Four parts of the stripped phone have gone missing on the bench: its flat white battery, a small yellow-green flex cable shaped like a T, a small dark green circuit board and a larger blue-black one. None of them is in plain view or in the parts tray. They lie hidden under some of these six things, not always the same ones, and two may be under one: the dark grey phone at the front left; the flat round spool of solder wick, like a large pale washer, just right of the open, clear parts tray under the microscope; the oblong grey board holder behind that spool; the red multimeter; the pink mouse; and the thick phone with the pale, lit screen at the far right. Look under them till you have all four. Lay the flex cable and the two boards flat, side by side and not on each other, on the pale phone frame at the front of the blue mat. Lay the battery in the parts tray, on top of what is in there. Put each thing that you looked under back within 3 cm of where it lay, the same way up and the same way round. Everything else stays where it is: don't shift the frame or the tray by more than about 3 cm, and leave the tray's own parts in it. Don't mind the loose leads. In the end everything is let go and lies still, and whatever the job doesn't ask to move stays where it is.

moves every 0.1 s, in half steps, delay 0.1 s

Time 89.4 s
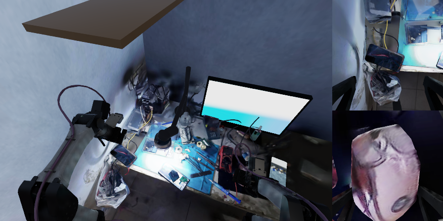C546 R601716330520590539588501453081 L438662362512591540596500472089

R508428494
R543400478
R576388468
R609430438
R613472420492488503490
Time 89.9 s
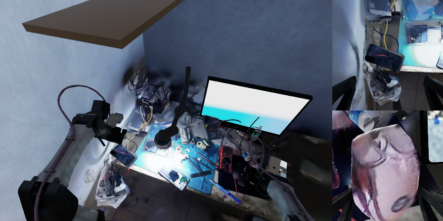C546 R612702327524588540585501447081 L438662362512591540596500472089

R590498433492480503490
R567496462498474501490
R531482502506470498490
R516474518509476496490
R506474521509484496490
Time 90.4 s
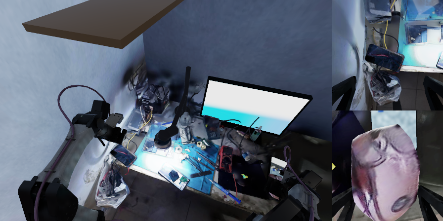C546 R629703313520592534585501448081 L438662362512591540596500472089

R504476519508490497490
R506476515508494497490
R508478514508496497490
R507480512506498498490
R503488508
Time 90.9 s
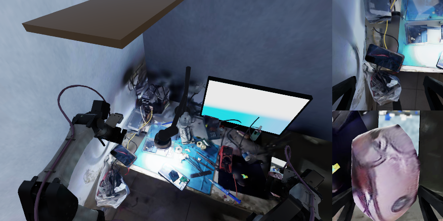C546 R629702315519591538588501453081 L438662362512591540596500472089

R500494503
R499498498
hold
hold
hold
